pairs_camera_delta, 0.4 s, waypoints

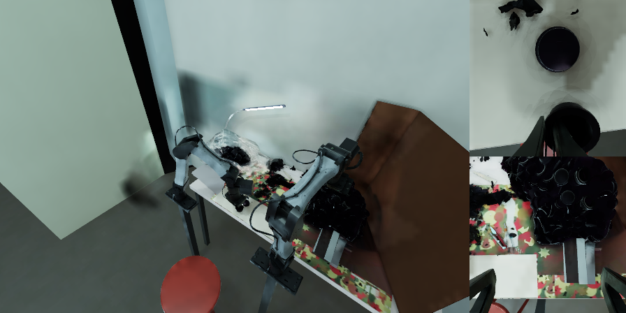R 378 112 768, 29 45 84, 79 38 -48, 98. L 14 268 1040, 13 71 69, 69 43 -58, 10. Camera 881, 0 -79 -61

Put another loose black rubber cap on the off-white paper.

R: position x=+0 y=+0 z=+0 | L: position x=+1 y=+3 z=+5 rotation rx=+1.4 ry=+0.5 rz=-0.3 grip=-5
